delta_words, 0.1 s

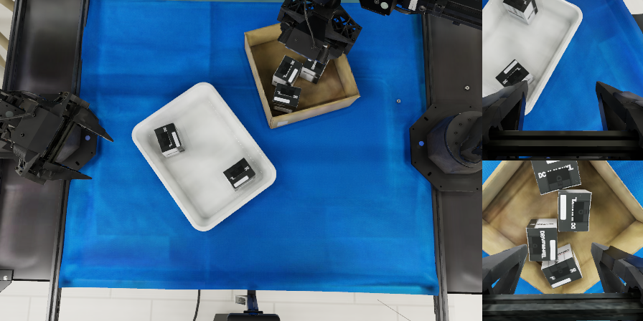R 136 727 371, -10 99 -13, -88 -3 47, 66. L -262 652 126, 63 72 -30, -43 0 -90, 70. Camera 877, -1 98 18, 100 1 0

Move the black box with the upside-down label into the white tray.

R right 30 down 11 away 10 ccw 2 tipright 2 close 1 L right 0 tipaway 0
